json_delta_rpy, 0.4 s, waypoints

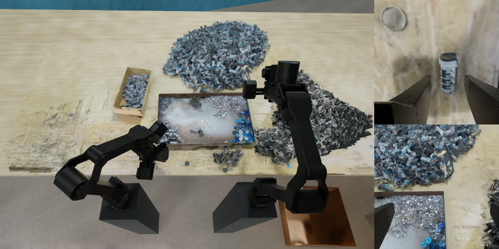R 351 -279 284, 78 -2 -63, -1 -100 2, 86. L 154 166 17, -1 2 -100, -100 6 1, 29. Camera -173 24 906, 50 -2 -87, -1 -100 2

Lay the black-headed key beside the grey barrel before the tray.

{"right": {"position": {"x": 0.0, "y": 0.2, "z": -0.2}}, "left": {"position": {"x": 0.6, "y": -0.4, "z": 26.6}, "grip": 0.33}}
